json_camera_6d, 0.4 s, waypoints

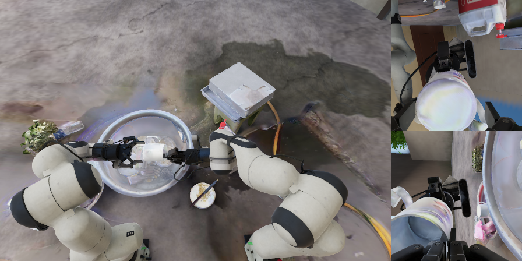R -155 121 1045, -99 1 16, 14 55 82, 5. L -240 97 1033, 100 -4 -9, 1 -90 43, 88. Camera 1282, 0 -55 -84
{"right": {"position": [-0.155, 0.121, 1.045], "rotation": [0.080, -0.836, 0.544, 0.136, 0.549, 0.824], "gripper": 0.005}, "left": {"position": [-0.240, 0.097, 1.033], "rotation": [0.099, 0.431, 0.897, 0.006, -0.902, 0.432], "gripper": 0.088}}

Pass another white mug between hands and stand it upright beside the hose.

{"right": {"position": [0.018, 0.131, 1.033], "rotation": [0.076, -0.834, 0.546, 0.351, 0.535, 0.768], "gripper": 0.000}, "left": {"position": [-0.350, 0.131, 1.047], "rotation": [-0.133, 0.331, 0.934, 0.188, -0.917, 0.352], "gripper": 0.088}}
